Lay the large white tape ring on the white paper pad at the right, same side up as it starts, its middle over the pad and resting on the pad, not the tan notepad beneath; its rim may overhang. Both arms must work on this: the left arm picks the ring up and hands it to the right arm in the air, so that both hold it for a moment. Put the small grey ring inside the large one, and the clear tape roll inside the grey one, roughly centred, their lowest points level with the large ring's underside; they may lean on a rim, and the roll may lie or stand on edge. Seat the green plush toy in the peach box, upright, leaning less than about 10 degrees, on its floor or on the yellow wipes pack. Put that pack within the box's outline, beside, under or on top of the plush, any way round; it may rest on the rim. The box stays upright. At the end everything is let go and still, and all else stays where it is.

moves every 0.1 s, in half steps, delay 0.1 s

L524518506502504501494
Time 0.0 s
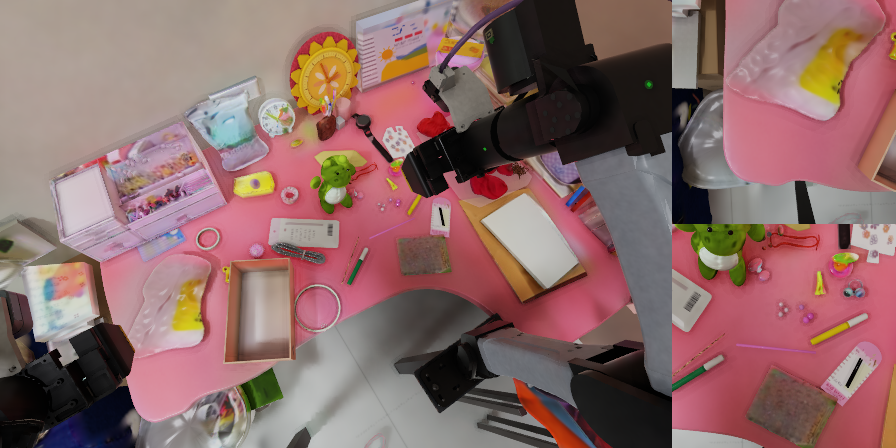C566 R535603322476589540586501551093 L422605253478590537586500551093

L548536510502508501494
L568548515504512502489
L571538518508512506489
L565534520512510508489
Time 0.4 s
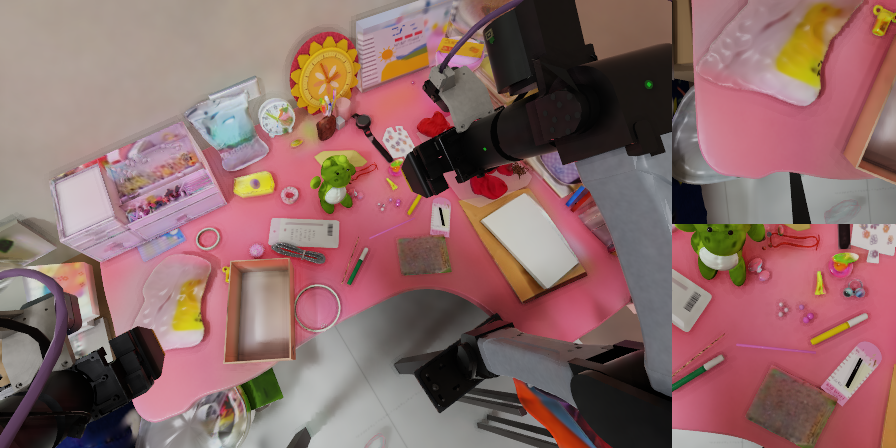C566 R535603322476589540586501551093 L432614255483591537590499544079

L538518517512504508491
L538522519510504507489
L541526521512504508489
L560540522511508505489
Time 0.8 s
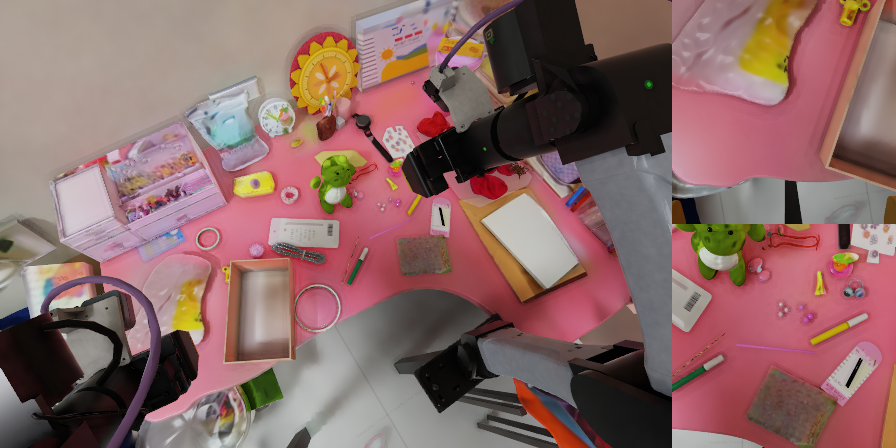C566 R535603322476589540586501551093 L441620257484590540592500538063

L543524517511504505492
L539520520513502506489
L543526521513502506489
L560538522511506505489
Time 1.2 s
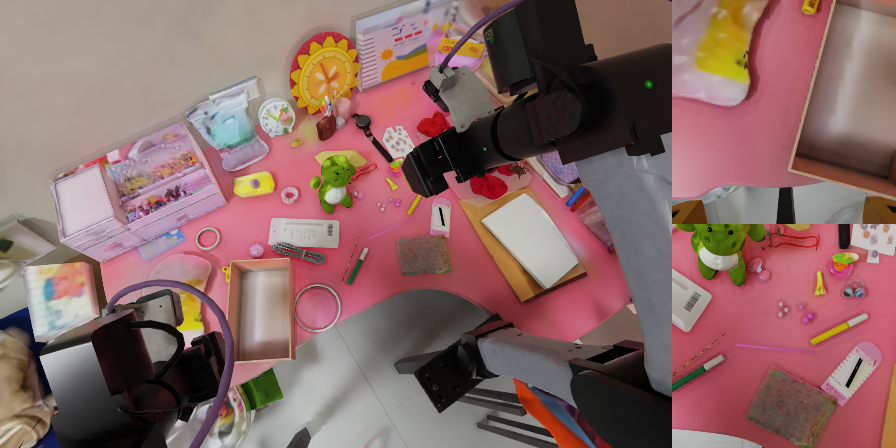C566 R535603322476589540586501551093 L450627259486589543595500532047

L541526516509502504494
L539522520512500503489
L542526523514502504489
L560538522514506504489
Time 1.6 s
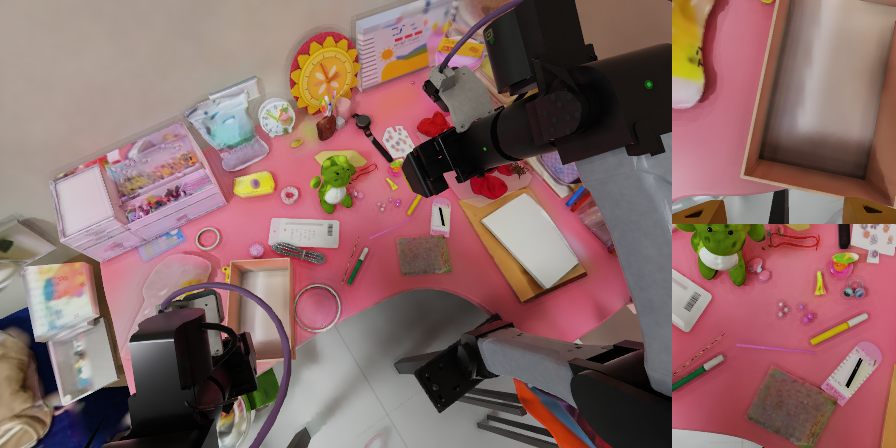C566 R535603322476589540586501551093 L459634261488589544596500526032

L542524519512502503490
L540522522514500502493
L543524526516502503500
L560538527514506502500
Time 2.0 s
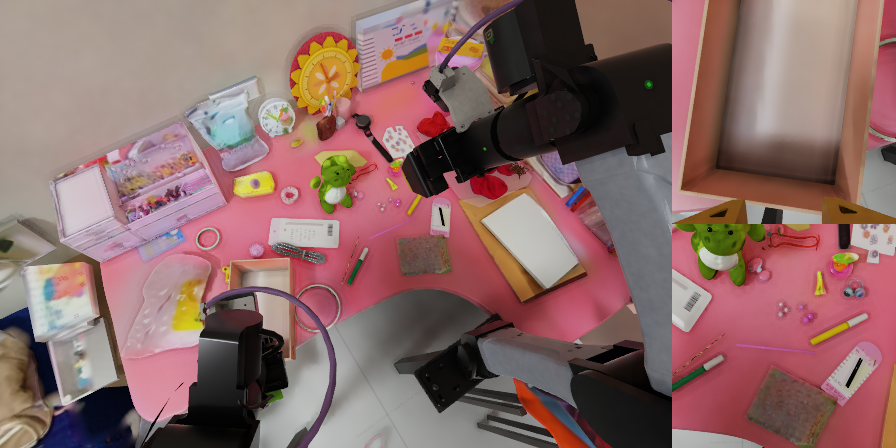C566 R535603322476589540586501551093 L468640263490588547598500520022

L543526521513502501500
L542526528513502501500
L546532529513502501500
L562546528510506502500
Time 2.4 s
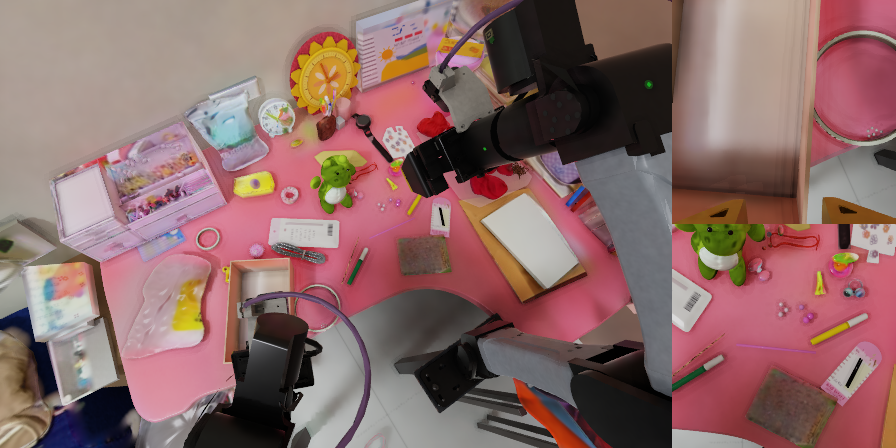C566 R535603322476589540586501551093 L477646265493586550599500515022

L547534523508504501500
L546530525513502501500
L546526529513502499500
L552534525513504501500
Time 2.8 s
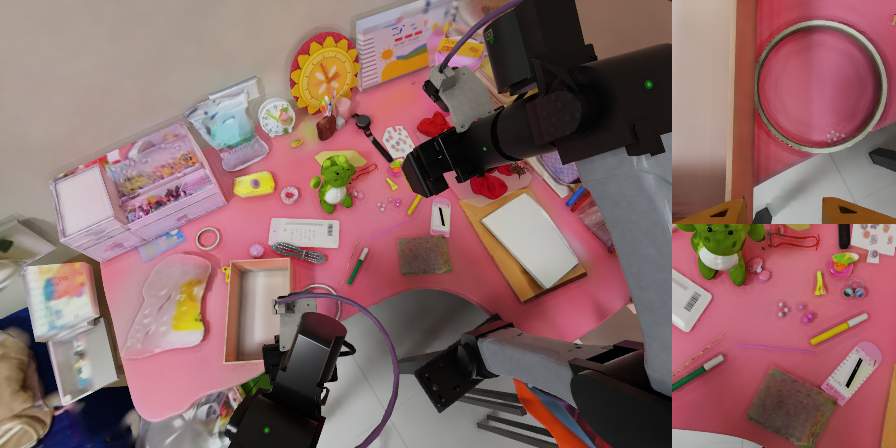C566 R535603322476589540586501551093 L486653267495586551600500509022

L545530522511504500500
L529516519511500500500
L522510519511500500500
L521510516509500500500
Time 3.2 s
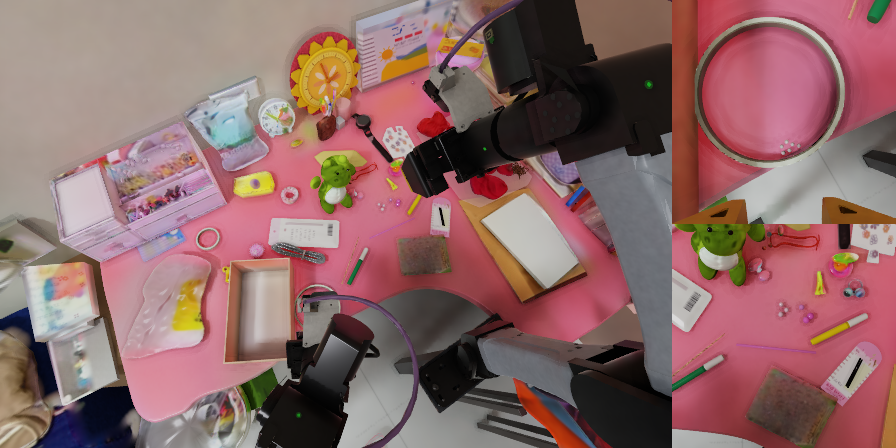C566 R535603322476589540586501551093 L492658269497585553600500506022

L521514512506500501500
L517514510
L516512509505500502500
L514512508505500502500
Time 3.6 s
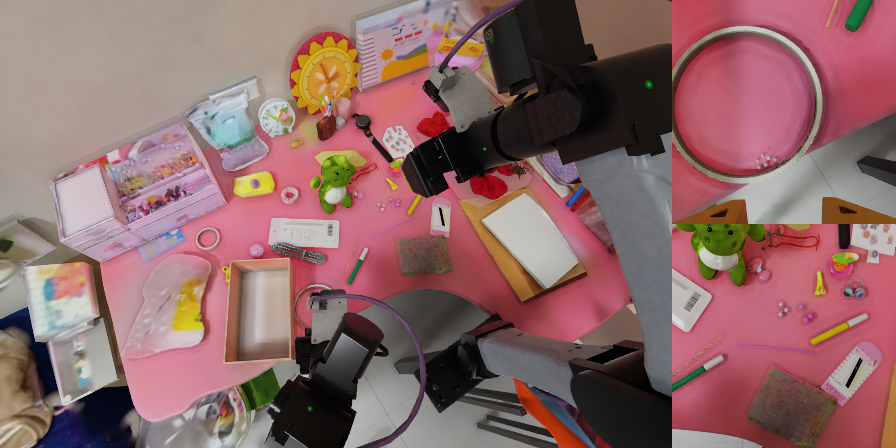C566 R535603322476589540586501551093 L495660270498584554600499504022

L515512507505500502500
L513512506
L509510504
L503506503
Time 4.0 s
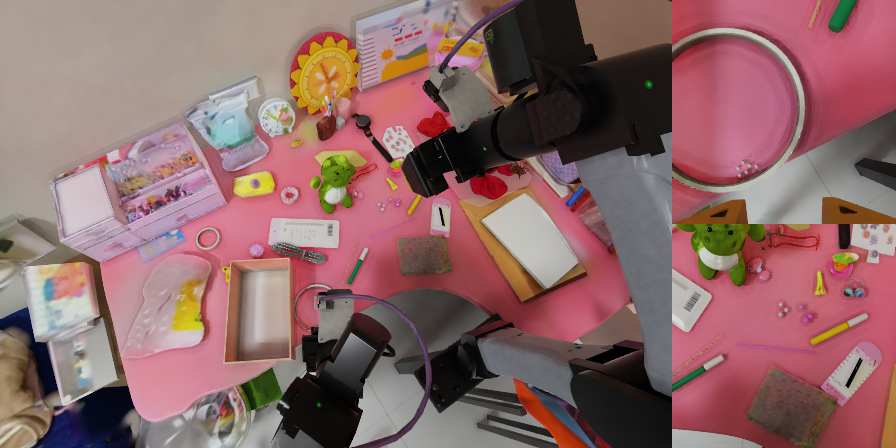C566 R535603322476589540586501551093 L498661271499584555600499503022

L501504503
L499504502
L497504501
L497504501
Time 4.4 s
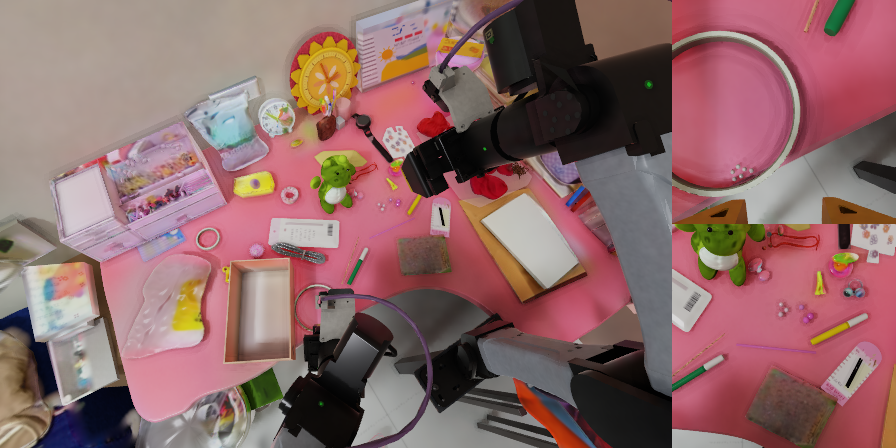C566 R535603322476589540586501551093 L498661271499583555600499504022

hold
hold
hold
hold
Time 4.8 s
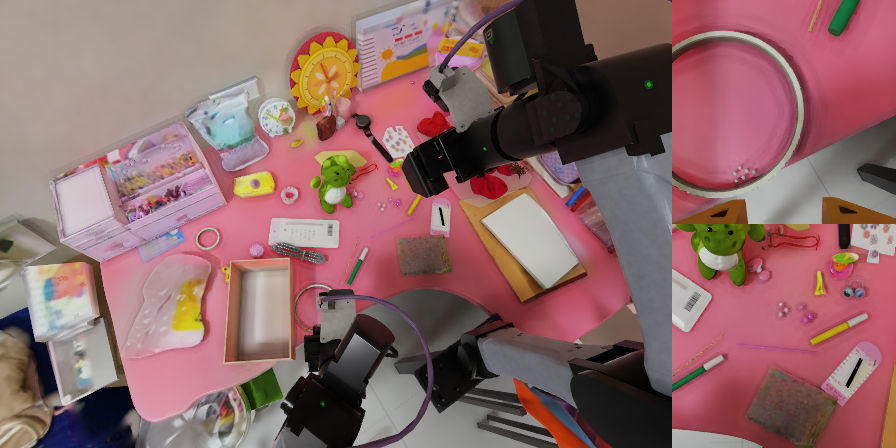C566 R535603322476589540586501551093 L497662271497583556600500504022

hold
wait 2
L505510513
L508518530500496500500
L514528548500490500500
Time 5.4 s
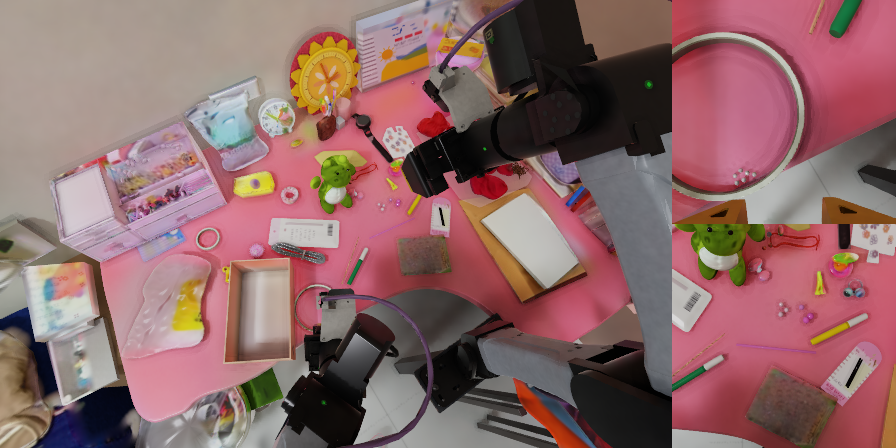C566 R535603322476589540586501551093 L498664272496584555600502504022

L514522561503488497500
L515500564509488495500
L516492562512490492500
L510492555512490492500
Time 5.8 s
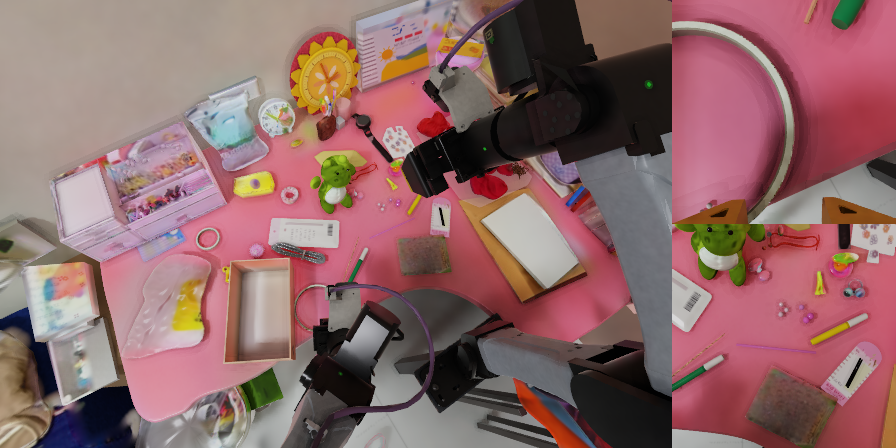C566 R535603322476589540586501551093 L500671276493585552600503507022

L505496548509490495500
L502500540509492495500
L501496538509494495500
L500496535509496495500
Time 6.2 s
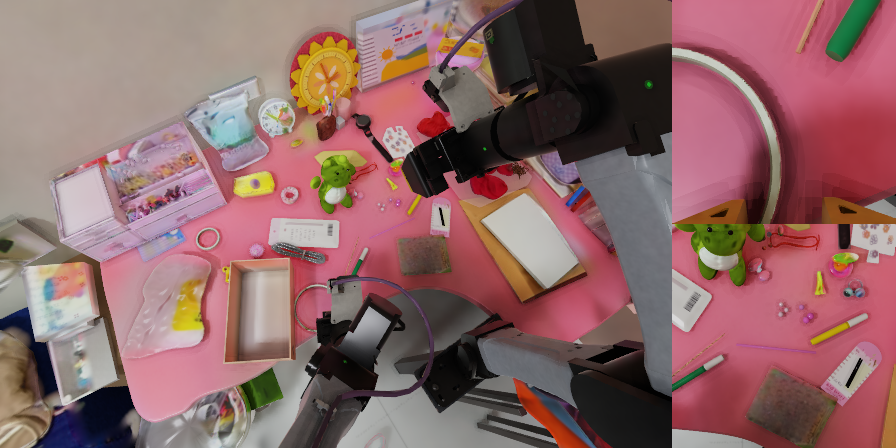C566 R535603322476589540586501551093 L501674280493584554600503510022

L498498530506496496500
L499500526505496498500
L498502523
L497504523
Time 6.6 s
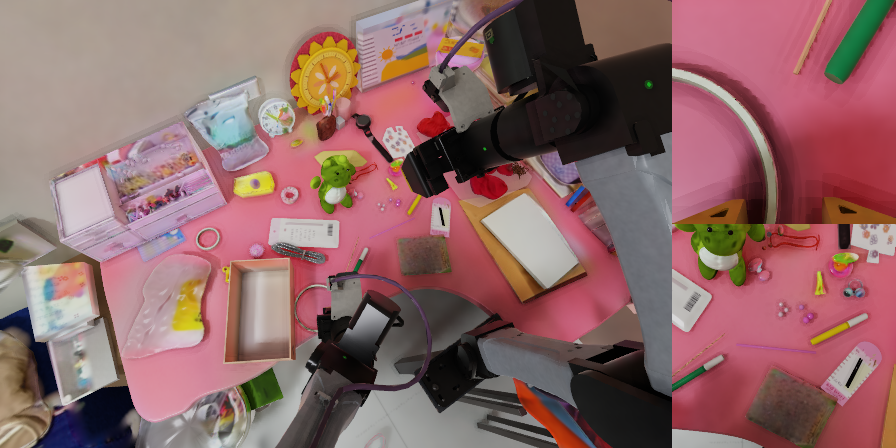C566 R535603322476589540586501551093 L501675282493583555599502511022

L496502518
L494502513
L493502510
L492502508
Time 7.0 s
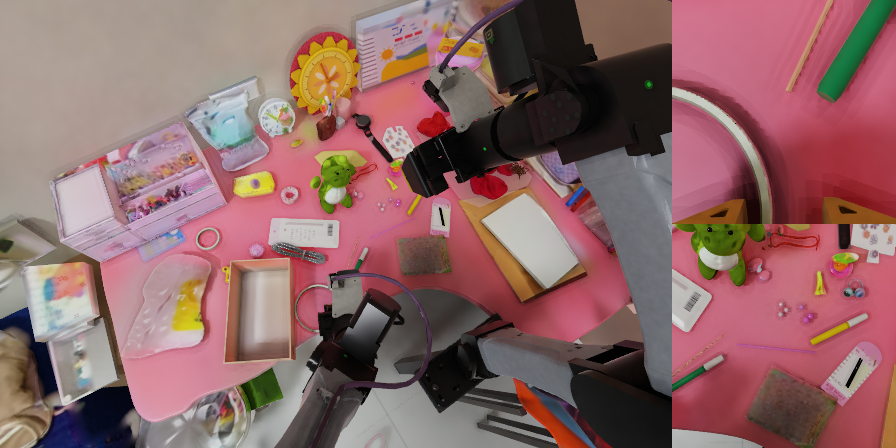C566 R535603322476589540586501551093 L501675283493582557599501511022

L492502508
L493502506
L497502503
hold
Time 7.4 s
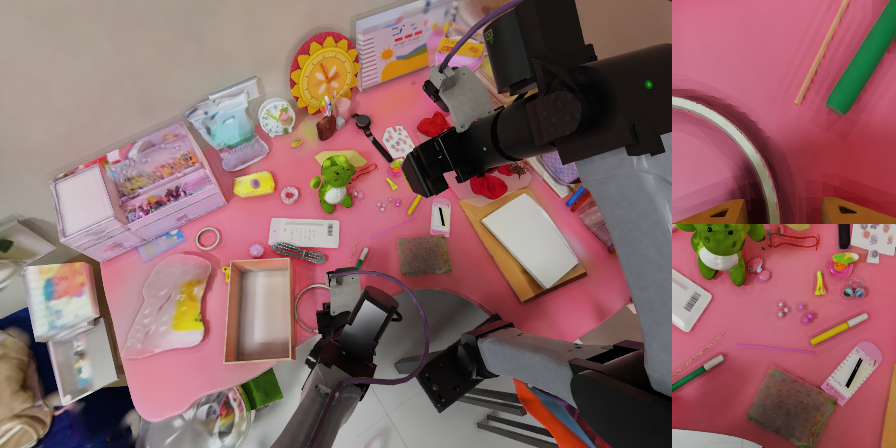C566 R535603322476589540586501551093 L500675285492582557599500513022

hold
L500502496
L500502496
L500502496
L500502496
L500502496
L500502496
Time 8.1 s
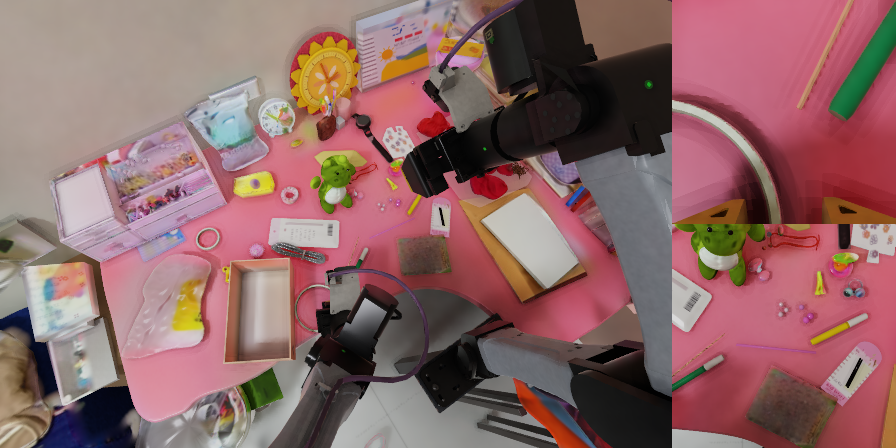C566 R535603322476589540586501551093 L500675285492582557599501513022

hold
L502502496498502499494
L502502496498502499494
L499502497498502499490
L497502497500500500491
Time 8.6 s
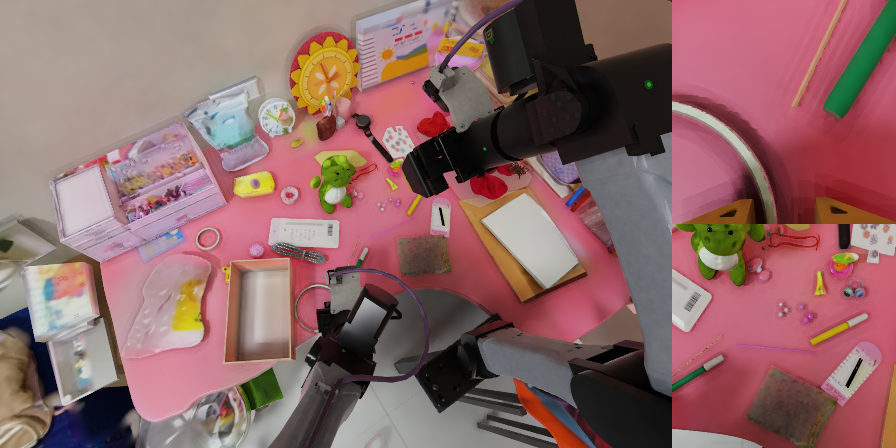C566 R535603322476589540586501551093 L501675285494582556599500511013

L496502498499500502493
L495502498499498502495
L495502498499498502495
L496500498
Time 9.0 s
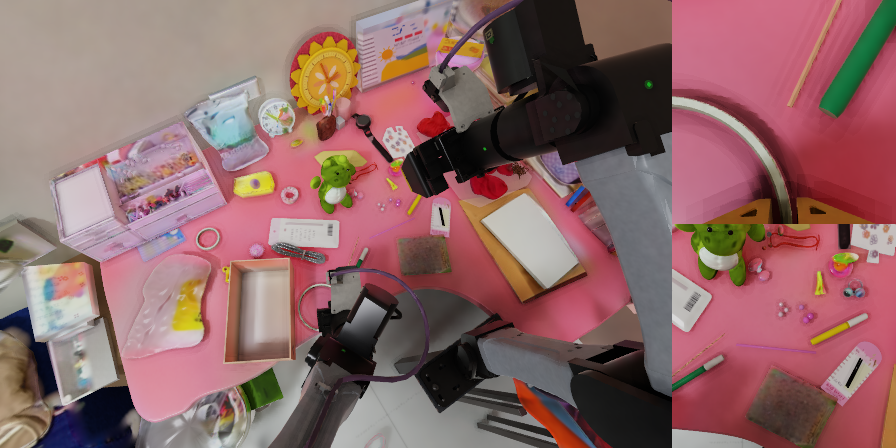C566 R535603322476589540586501551093 L501675285494583556599500511004

hold
L496500498500498500504
R496508500502490501494 L500488500
R490516502502482501494 L503474499
R483526503503468503489 L509446500
R476528505506458505489 L514416502
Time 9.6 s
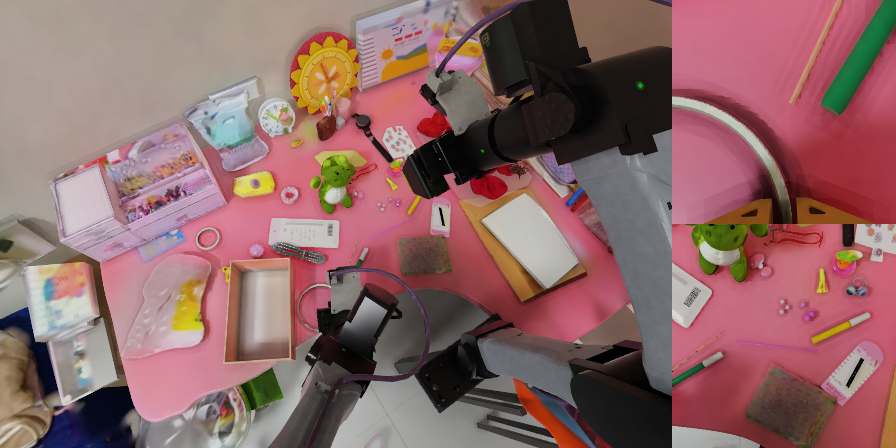C566 R534606321475589537583501555084 L500675283492584553599502511004

R479516504508466506493 L516418507506500496500
R476516505510462507489 L521410521511508494500
R473516506511456509489 L526412520511516494500
R472524505511450509489 L532424525510530493500
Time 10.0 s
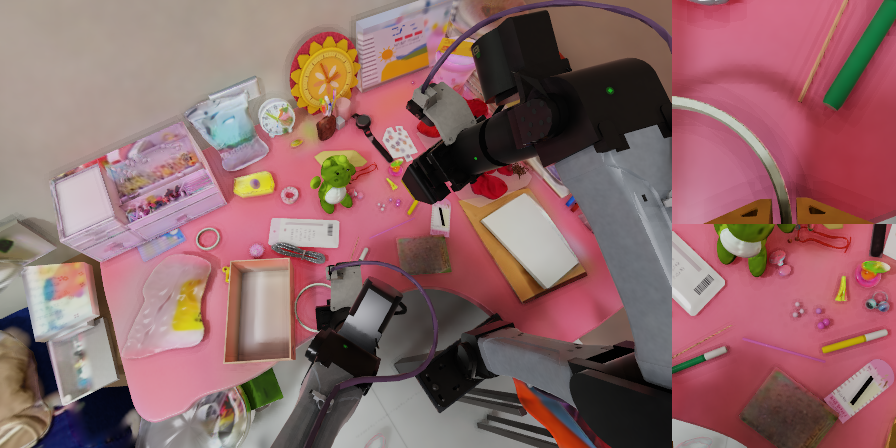C566 R532611322468589532573501569068 L500666283491585551599504510004

R470526504511446509489 L540430533510544491500
R465526504510444511489 L541442536510554491500
R465528504510444513489 L542448538511560490500
R464534506508444512489 L548446539512564488500
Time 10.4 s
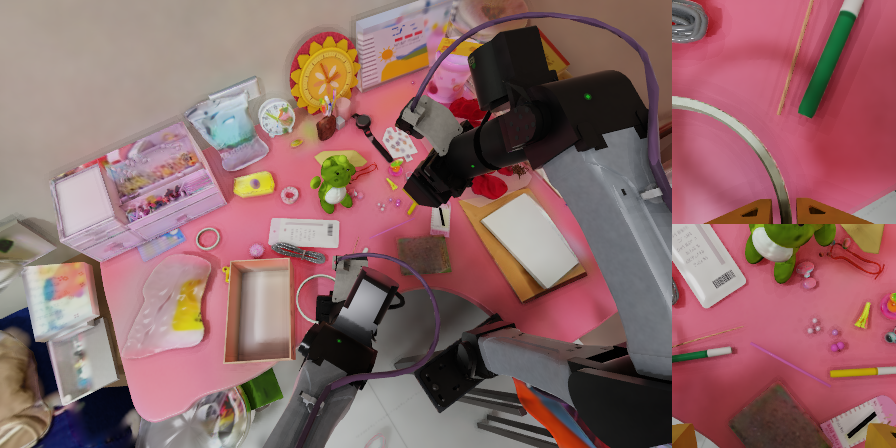C566 R529615322459587527555500584052 L502663285501587549599504490004

R465538504506442511489 L553440543515566487500
R465538504505442513489 L558438548517566486500
R468538503503444512489 L557442545516568488500
R467538501502444514489 L554452542514568489500
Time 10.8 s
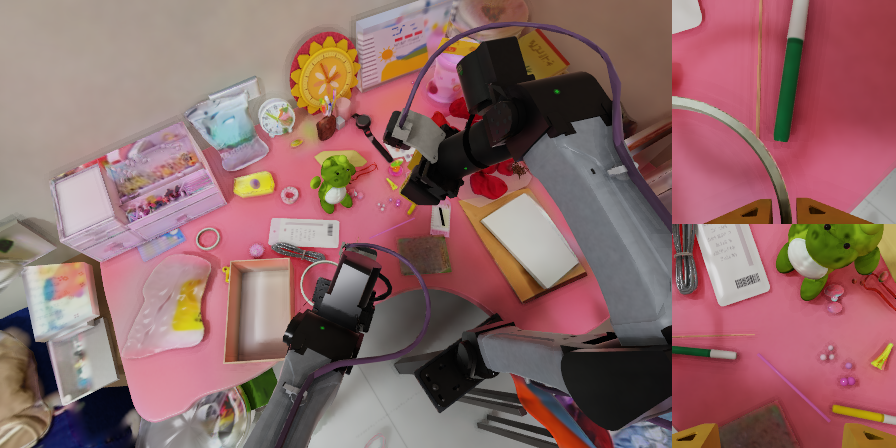C566 R525622324451586516532500595035 L505659289517586548593502464004

R468538499502444514489 L552460536509568489500
R469538497500444515493 L551464534509568491500
R469538495500444515500 L552464532509568491500
R470536493498444514500 L552462530509568489500
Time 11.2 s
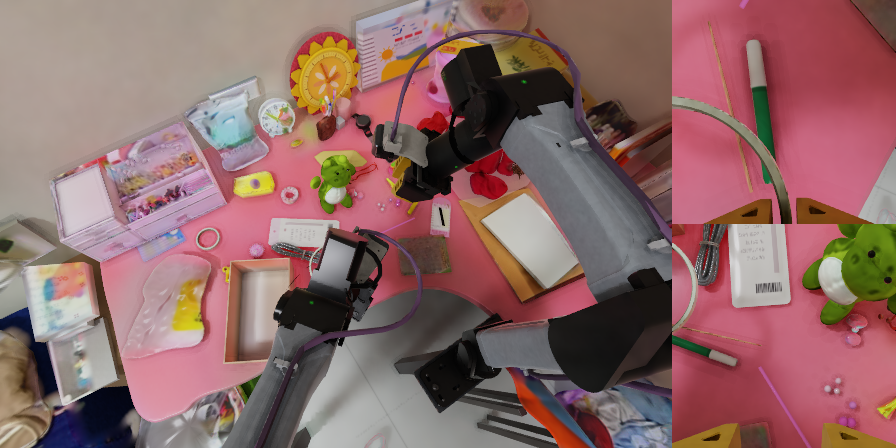C566 R522629325446584503507500600025 L508657294530586541579501439004

R472530490498448514500 L550464526508566488500
R476514489499460513500 L542468519508552488500
R478506486496464514500 L539470515508548488500
R481500485496468514500 L537472510507542490500
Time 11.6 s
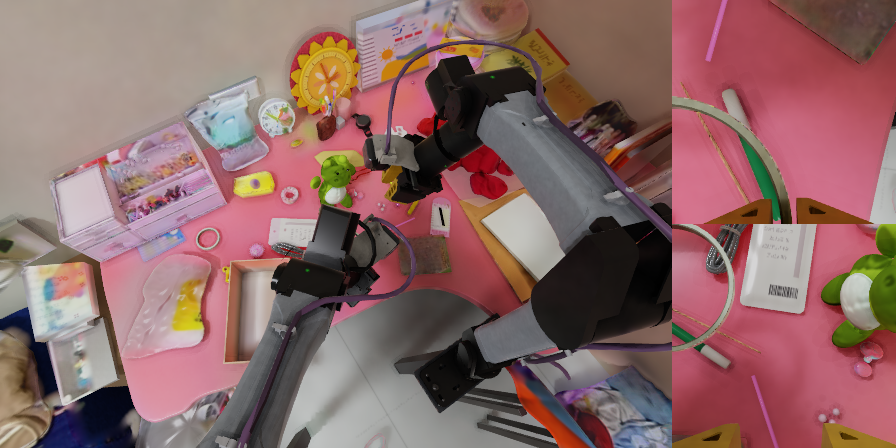C566 R519634327444583494487498599025 L511655297540586531562500422004

R480504482492470512500 L537470516508540488500
R481506478491472511500 L533472515508536488500
R481504478489474510500 L531472514508534488500
R479504478489474510500 L531474514507532490500
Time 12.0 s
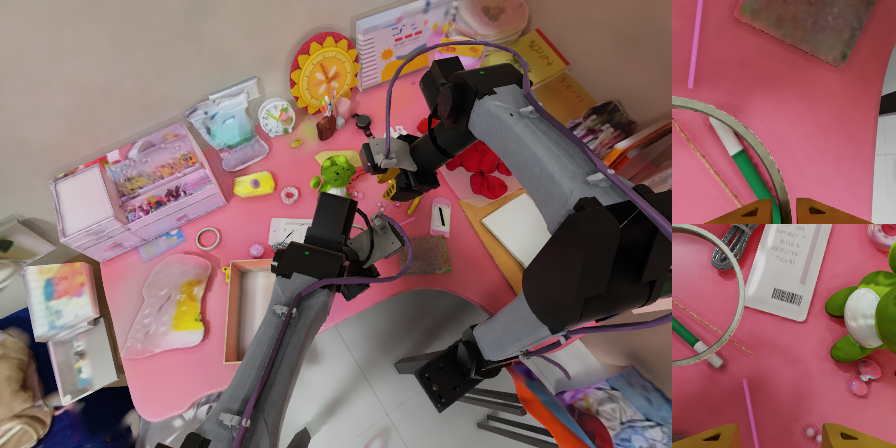C566 R518637328444582488475497597025 L513654298545586525550499413004

R479504478489474510500 L532474516507532490500
R483500475488480508500 L529476513505526489500
R487494475488486508500 L525478509505518489500
R490490474488490508500 L522480505505512489500
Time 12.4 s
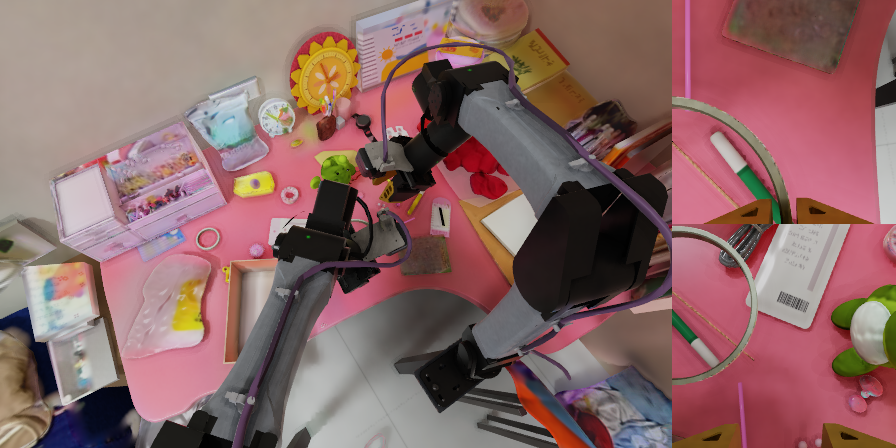C566 R517639328444582484467496594025 L514653299547586520541499409004

R489488475486494507500 L524480506506510487500
R489490475486496507500 L524478511506508487500
R489490475486496507500 L524478511506508487500
R492492479487496505500 L521482512507506490500
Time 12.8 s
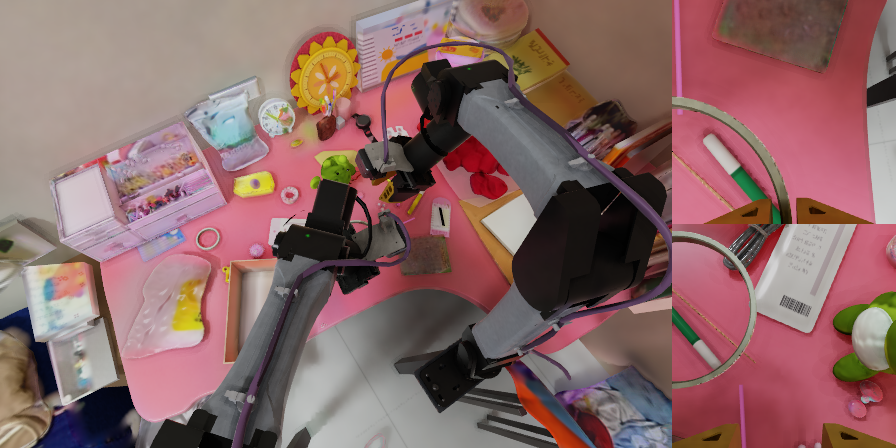C566 R516638327443580482465496594025 L515652299549585519539499408004

R495494482489498504500 L514488508505504494500
R497496488493500501500 L508494506
R499500493 L506496507
L506498507
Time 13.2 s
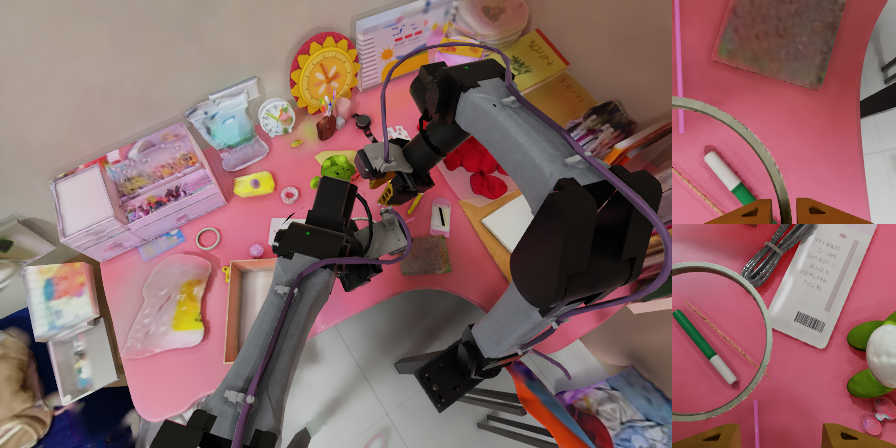C566 R516637325442579478464500593025 L516651299552584519537498407004

L504498506
L501498507
L500498504
hold
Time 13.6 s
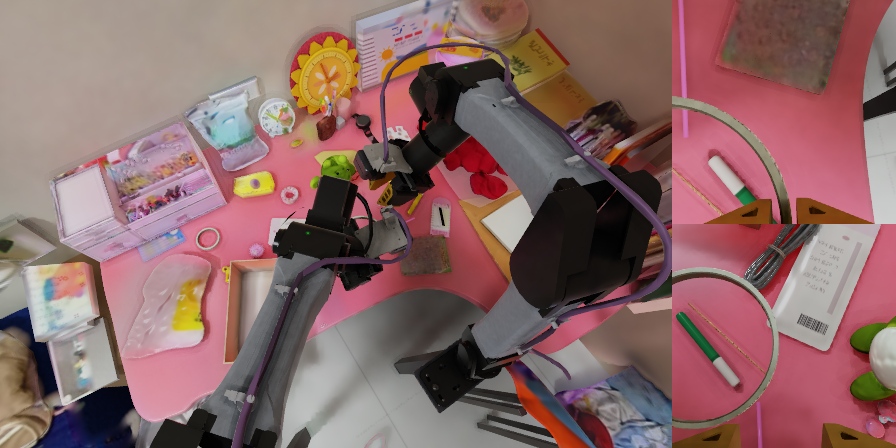C566 R515637325442579477464500593025 L516651300552583520537499407004

hold
hold
hold
R491514496
R478528490
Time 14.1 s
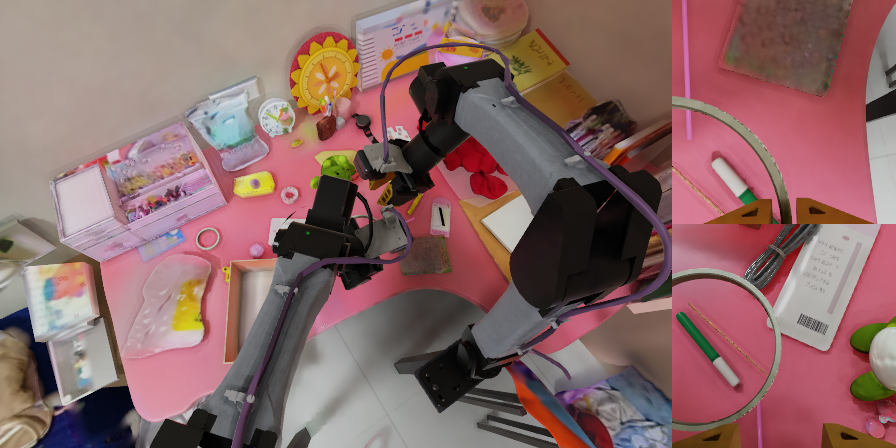C566 R515637325442579477464500593024 L516651300552583520537499407004

R467544485
R463546490
R466536498508502501500
R476518509510504502500
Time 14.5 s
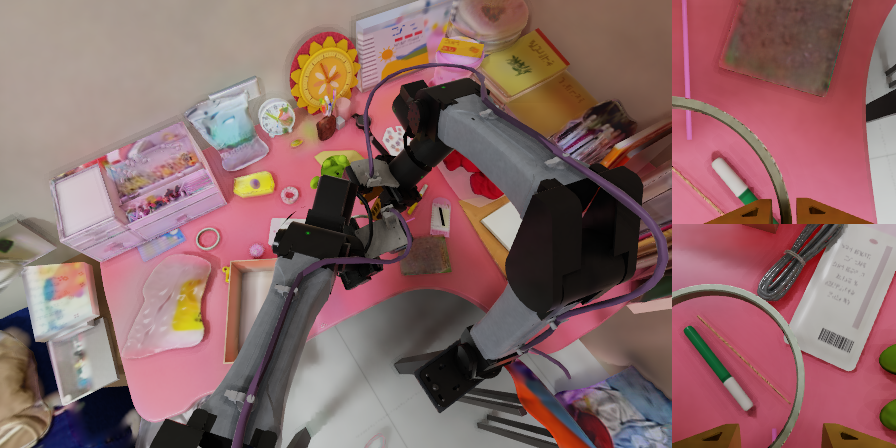C566 R510645320444579473462505592024 L516651300552583520537499407004

R481514509511504505500
R483514508509504504500
R483516503507502503500
R482510505509502504500
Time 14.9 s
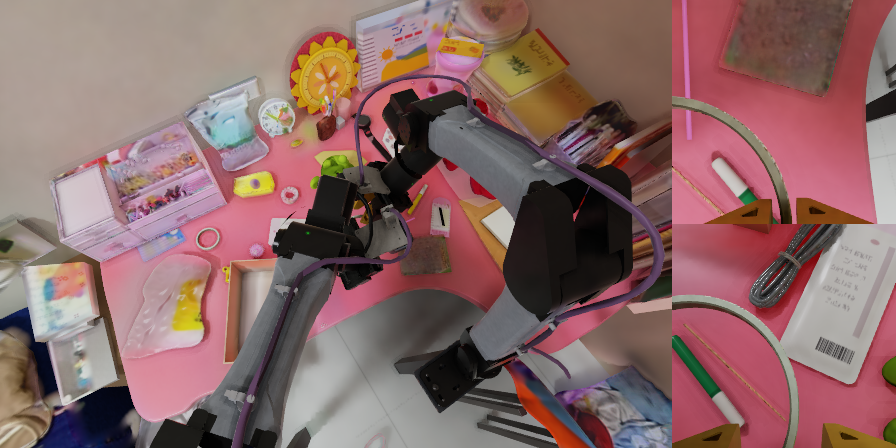C566 R508648320444579474463505593024 L516651300552583520537499407004

R484508506509502504500
R487510505507502503500
R488508503507502503500
R488510503507502503500
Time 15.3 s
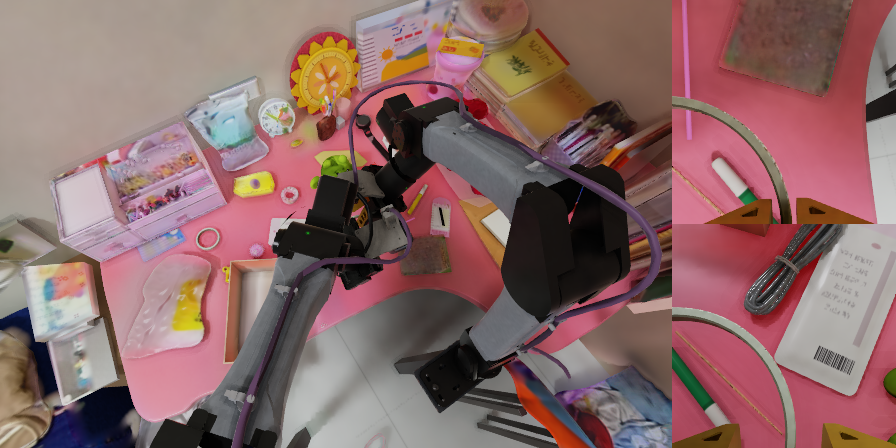C566 R506650319444579475463504593024 L516651300552583520537499407004

R489508504507502503500
R493502506507502503500
R494498508507502503500
R497498507507502503500
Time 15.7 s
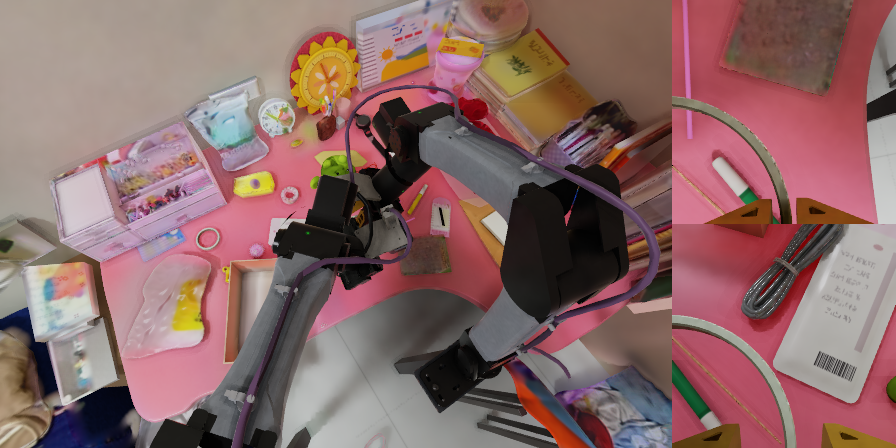C566 R505652319444579475463503593024 L516651300552583520537500407004

R498498505507502503500
R498498505507500503500
R497494503505500502500
R498490505505500502500
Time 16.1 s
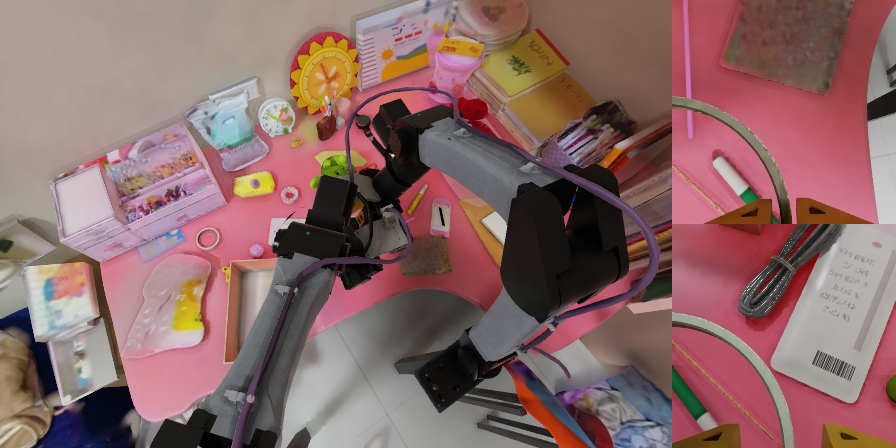C566 R505653320444579476464503593024 L516651300552583520537500407004

R498490504
R499492502
R500494500
hold
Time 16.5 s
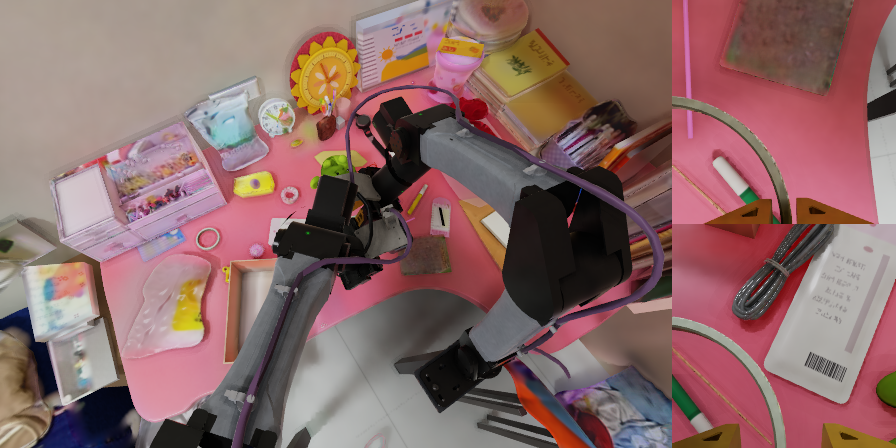C566 R505651320443579477464500593024 L516651300552583520537500407004

hold
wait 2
R500500500500500500494
R500500500500500500494
R500500500500500500489
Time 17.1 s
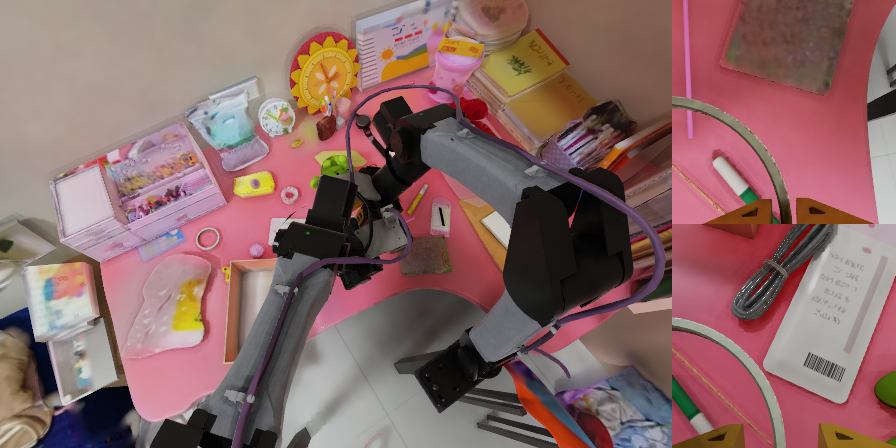C566 R505651320443579477464500593019 L516651300552583520537500407004

R500500500500500500490
R500500500500500500492
R500500500500500500495
R500500500500500500495
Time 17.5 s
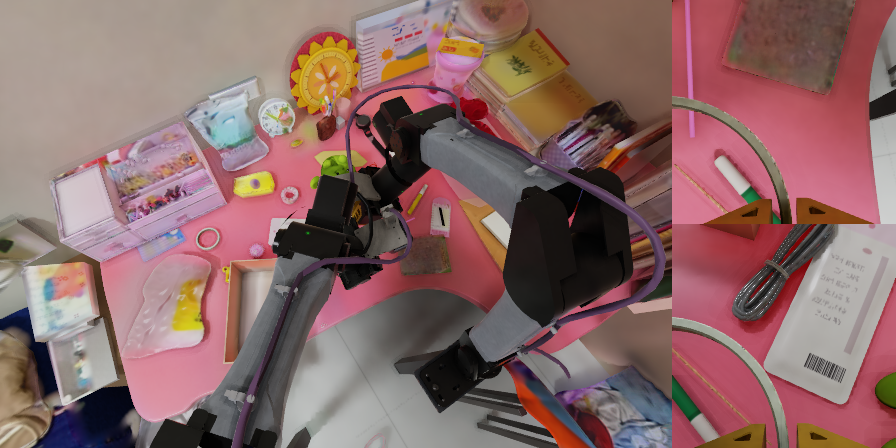C566 R505651320443579477464500593005 L516651300551583521538500407004

hold
hold
hold
R500500500500500500504
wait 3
L501500498498500499520
L501500498498500499520
L501500498498500499513
